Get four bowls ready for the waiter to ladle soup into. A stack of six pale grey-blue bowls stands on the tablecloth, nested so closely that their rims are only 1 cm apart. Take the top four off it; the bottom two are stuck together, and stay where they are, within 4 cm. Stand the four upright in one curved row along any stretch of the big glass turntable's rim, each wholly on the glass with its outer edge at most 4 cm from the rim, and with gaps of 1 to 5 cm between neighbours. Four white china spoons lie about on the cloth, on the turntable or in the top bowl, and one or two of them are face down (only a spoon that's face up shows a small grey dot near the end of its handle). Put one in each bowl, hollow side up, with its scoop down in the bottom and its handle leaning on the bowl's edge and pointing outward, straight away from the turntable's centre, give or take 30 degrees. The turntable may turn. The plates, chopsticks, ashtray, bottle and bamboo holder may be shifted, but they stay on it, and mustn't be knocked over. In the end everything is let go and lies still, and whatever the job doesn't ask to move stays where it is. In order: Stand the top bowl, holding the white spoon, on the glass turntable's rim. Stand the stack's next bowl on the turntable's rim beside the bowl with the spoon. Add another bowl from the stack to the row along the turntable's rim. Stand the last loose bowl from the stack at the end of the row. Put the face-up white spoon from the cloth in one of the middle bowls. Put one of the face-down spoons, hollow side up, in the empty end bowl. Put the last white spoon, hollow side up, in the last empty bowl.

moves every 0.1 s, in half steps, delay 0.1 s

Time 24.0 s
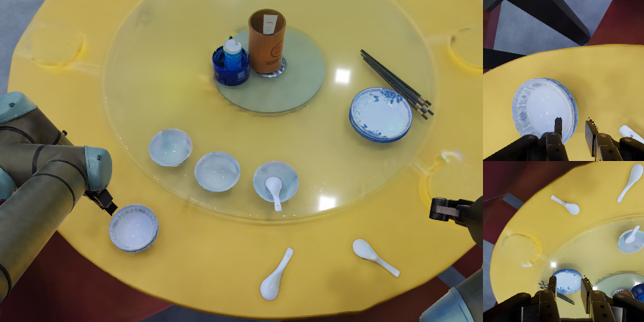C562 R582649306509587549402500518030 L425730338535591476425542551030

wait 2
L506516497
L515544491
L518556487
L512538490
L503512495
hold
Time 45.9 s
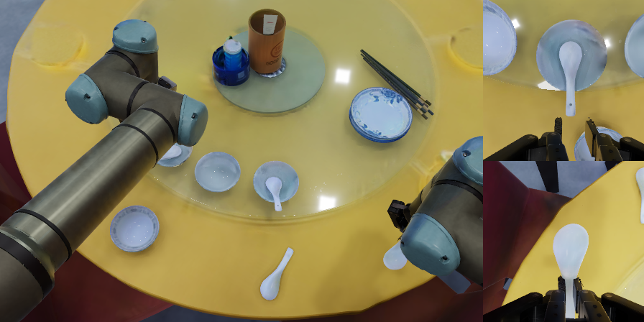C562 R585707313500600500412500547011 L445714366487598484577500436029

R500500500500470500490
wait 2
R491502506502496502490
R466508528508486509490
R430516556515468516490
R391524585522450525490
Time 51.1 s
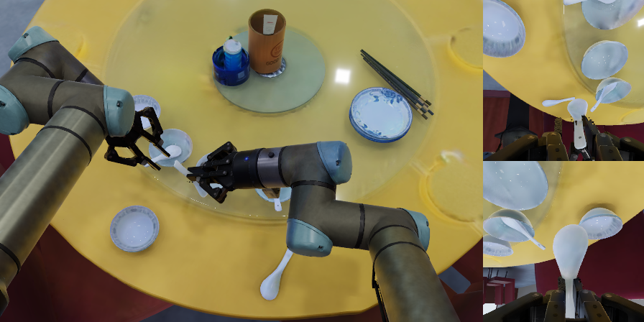C562 R475699345415550518479500402011 L463692348570565470549486586029

L508478497464452468500
L504478499471462472500
L500482500476472480500
L498488500486484486500
L498494500493494493500
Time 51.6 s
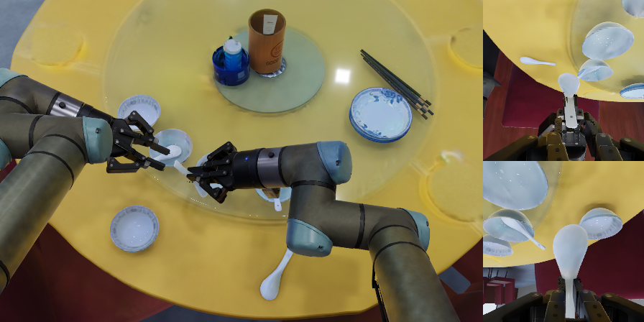C562 R475699345415550518479500402011 L464688348588544480523499597029

hold
hold
hold
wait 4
L512506500
L535520494
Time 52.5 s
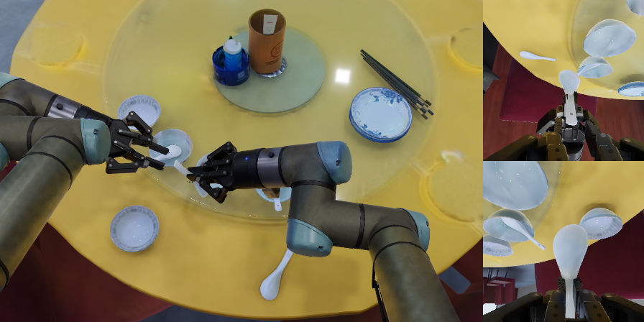C562 R475699345415550518479500402011 L464687348589542481521500598029

L559530486
L554526485
L529512491
L508504497
hold
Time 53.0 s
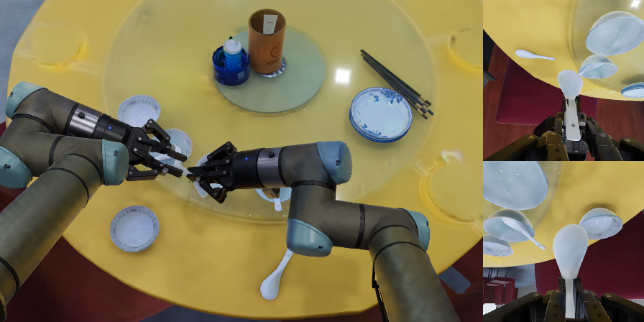C562 R475699345415550518479500402011 L472692346589542481521500598029

hold
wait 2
L500500500500500500470
L500500500500500500470
L500498500500500500470
L500498500500500500485
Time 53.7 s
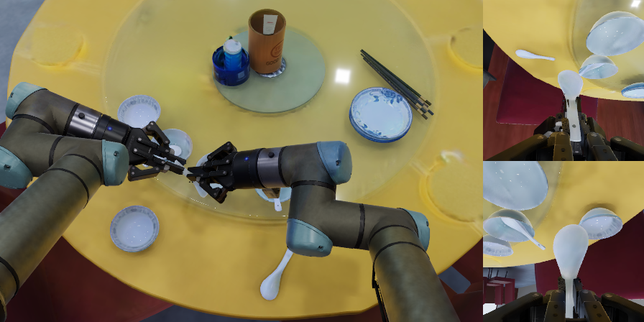C562 R475699345415550518479500402011 L472692346589542481521500598012

L500498500500500500487
L500498500500500500487
L500498500500500500487
hold
R500500500500500500520
R500500500500500500520
R500500500500500500520
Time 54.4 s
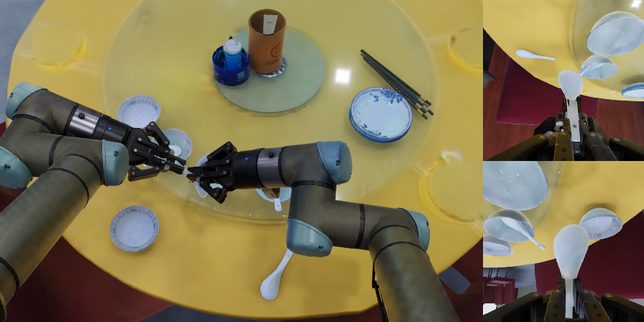C562 R475699345415550518479500402021 L472692345589542481521501598012

R500500500500500500509
R520484497
R537468494
R559442490
R563428489
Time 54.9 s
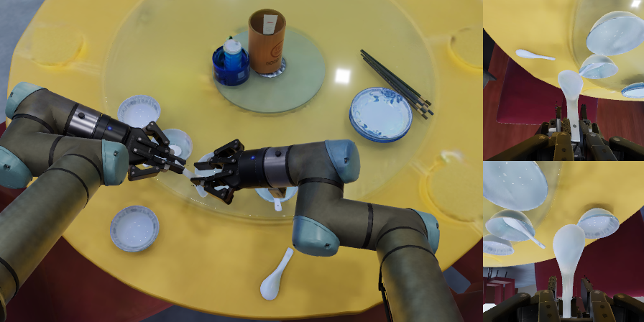C562 R480695344415550517480499402031 L472692346589542481521500598012

R543446493
R520476499
hold
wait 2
L483480519516506497490
L464460537530514495490
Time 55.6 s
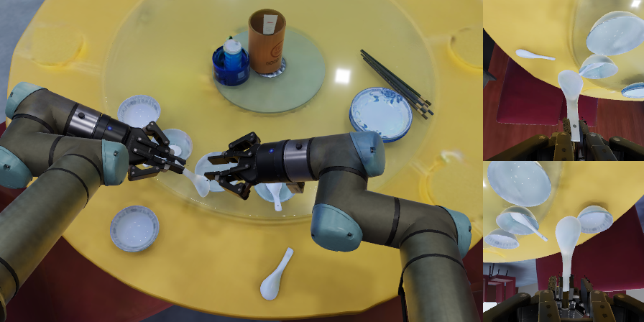C562 R486688343415550518479500402031 L472691346589542481522499598012

L467466534563530487490
L486490513584540482490
L500506498602548477490
L500504498600548479490
L500500500600548479490
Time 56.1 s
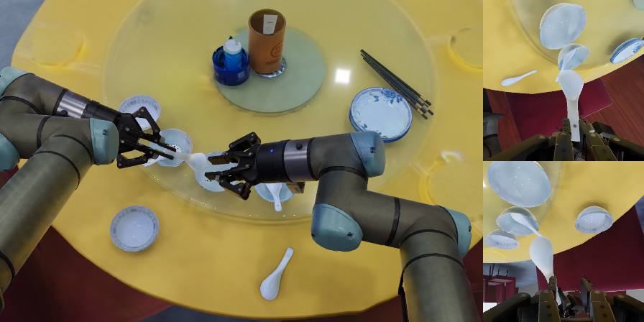C562 R486688343415550518479500402031 L468687350589542481543439567012

L500500500600548479490
L500500500602548479490
L500500500602548479490
L500502500565530487490
L502502498527514493490
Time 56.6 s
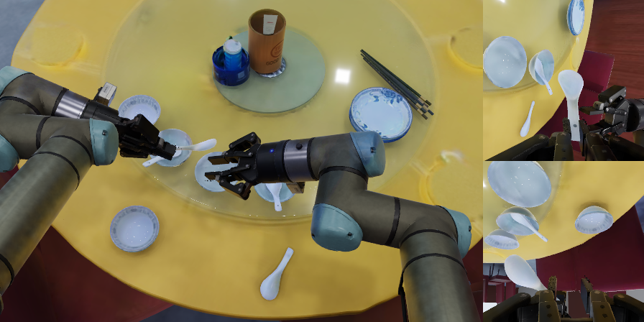C562 R486688343415550518479500402031 L467686350589542482541409489012

hold
hold
hold
L495508505505502503490
L479526522520506509490
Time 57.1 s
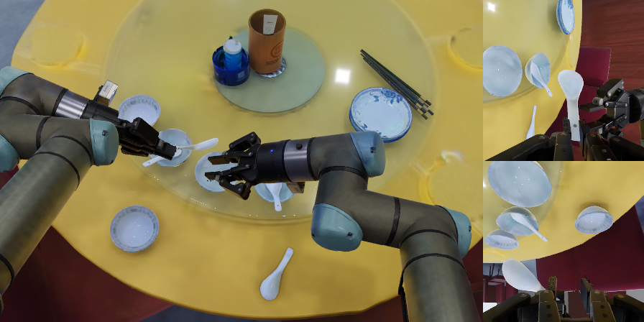C562 R486688343415550518479500402031 L467686350589542481541409488012

L458550550540512520490
L432572578560520528490
L408584605571526539490
L385588623578530544490
L369584636577530550490
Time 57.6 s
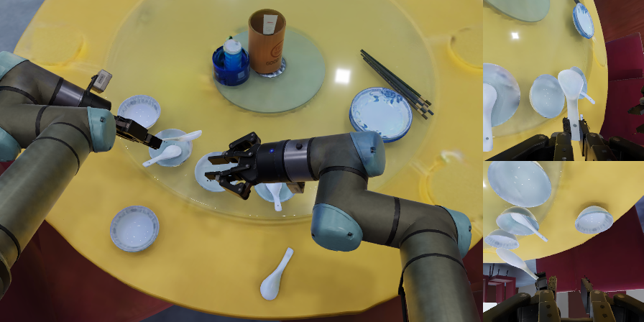C562 R486688343415550518479500402031 L452702368573568494554436444012

L359574639574530552490
L358558633566528554490
L368542618555524550490
L392528591539518540490
L429516559523512527490
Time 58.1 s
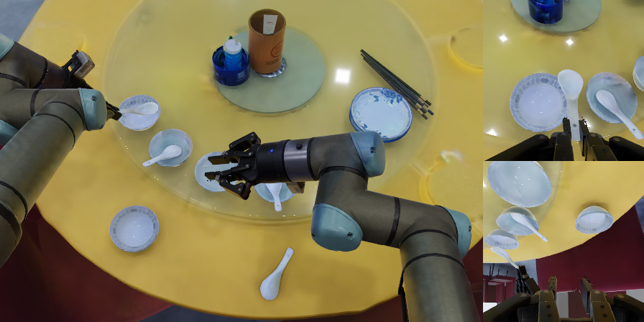C562 R486688343415550518479500402031 L422714396544588520552493415012

L466508526510504512490
L491502508
hold
hold
hold
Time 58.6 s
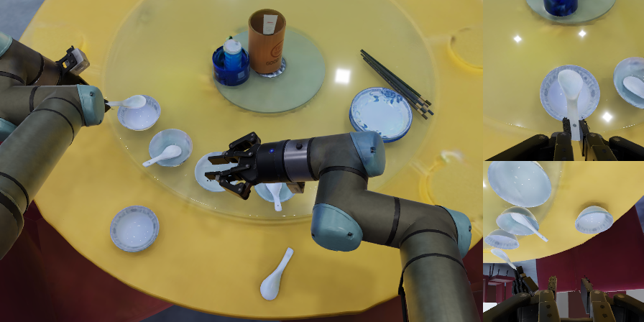C562 R486688343415550518479500402031 L418715399539589523551500414012

L498530500
L498584500
L500608498
L500574498
L500524498
hold
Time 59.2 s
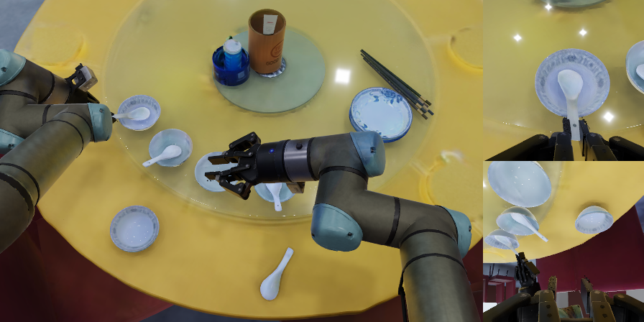C562 R486688343415550518479500402031 L418729399539589523551500414012

hold
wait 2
L500502500500500500517
L500502500500500500517
L500500500500500500517
L500500500500500500510
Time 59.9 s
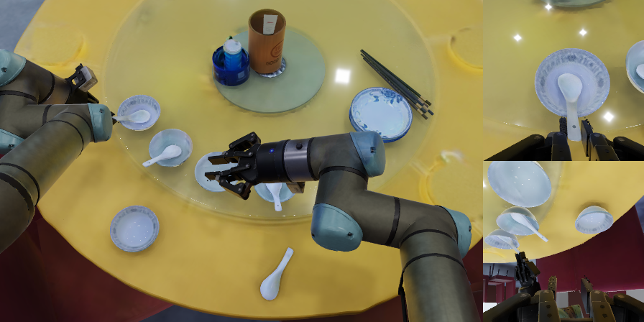C562 R486688343415550518479500402031 L418729399539589523551500414029

L489474494
L480446489
L482418491
L494412499
L500442502
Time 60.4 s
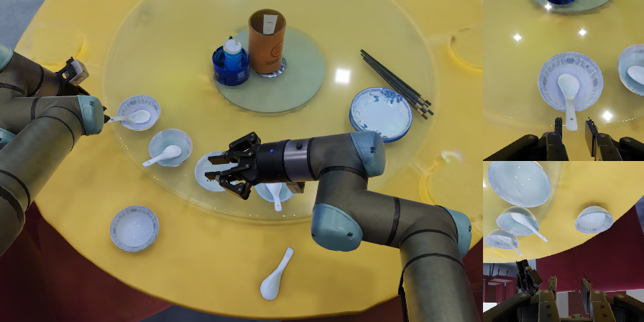C562 R486688343415550518479500402031 L415718398539589523551500414029

L500472502
hold
hold
R500500500467520508500
R500500500431540514500
R500500500406556520500
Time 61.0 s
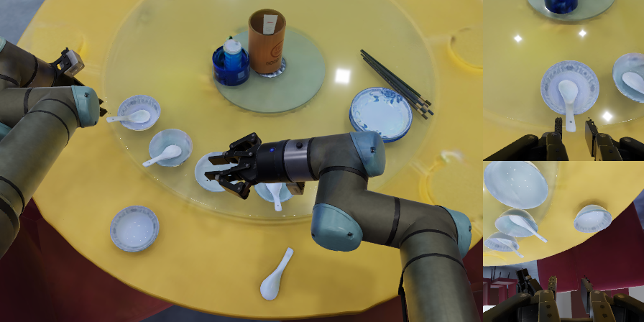C562 R486688343415550518469481407031 L416714398539589523551500414029

R498500498406556520500
R498500498406556520500
R498500498406556520500
R500500498441534512500
R500498500477514506500
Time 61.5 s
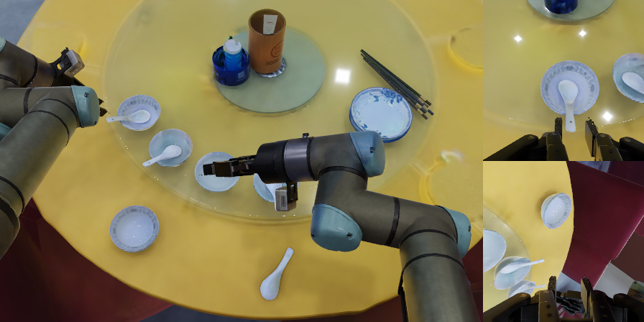C562 R486688343415550518447424462031 L416714398539589523551500414029

hold
hold
hold
R499508496495502497500
R502528486488504492500
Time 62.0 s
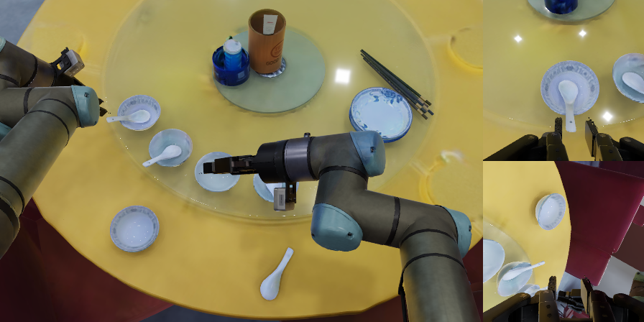C562 R486688343415550518447425461031 L416714398539589523551500414029

R508560472477508482500
R517588457469510473500
R528608447461516464500
R542622436456524457500
R555626432455532451500
